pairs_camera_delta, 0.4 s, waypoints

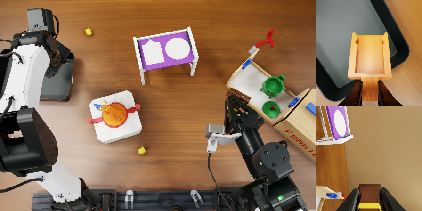R 186 -8 689, -29 -86 41, 6 -44 -89, 25. L -328 -133 848, -25 3 97, 56 -81 17, 17. Camera 903, 0 -30 -95

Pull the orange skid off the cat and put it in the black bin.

R: position x=+0 y=+0 z=+0 rotation rx=-0.1 ry=+0.1 rz=+0.0 grip=-18 | L: position x=-46 y=+1 z=+30 rotation rx=-3.2 ry=-18.2 rz=-24.7 grip=-17
